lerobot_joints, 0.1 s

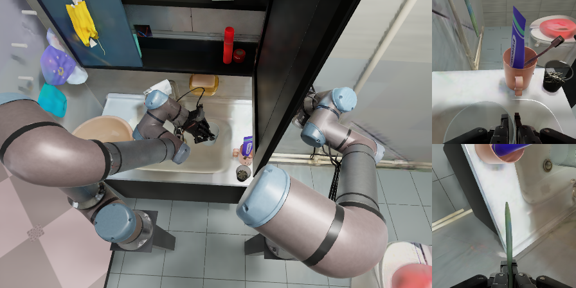R joints 58 -103 130 -132 -58 -1, 491 -288 218, 47 33 -82, 32 81 50, 6. L joints 54 -83 134 -166 -124 230, 383 12 136, -3 -65 -76, -100 5 0, 9. Camera -97 -14 994, 46 0 -89, 5 -100 2
{"right_j1.pos": 58.3, "right_j2.pos": -103.1, "right_j3.pos": 130.2, "right_j4.pos": -131.9, "right_j5.pos": -57.9, "right_j6.pos": -0.8, "right_grip.pos": 7, "left_j1.pos": 54.4, "left_j2.pos": -83.2, "left_j3.pos": 134.1, "left_j4.pos": -166.3, "left_j5.pos": -124.0, "left_j6.pos": 229.8, "left_grip.pos": 10}

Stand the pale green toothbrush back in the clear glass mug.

{"right_j1.pos": 58.3, "right_j2.pos": -103.1, "right_j3.pos": 130.2, "right_j4.pos": -131.9, "right_j5.pos": -57.9, "right_j6.pos": -0.8, "right_grip.pos": 0, "left_j1.pos": 49.6, "left_j2.pos": -67.9, "left_j3.pos": 124.2, "left_j4.pos": -178.3, "left_j5.pos": -128.4, "left_j6.pos": 227.9, "left_grip.pos": 0}
